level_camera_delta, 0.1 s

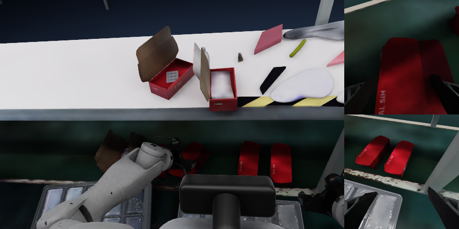R 318 833 440, -9 71 70, 99 0 13, 82. L -70 944 676, 40 75 53, 79 1 -61, 81. Camera 1006, -9 71 69, 99 13 0

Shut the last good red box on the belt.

R500500500500500500501 L502516501500500500501
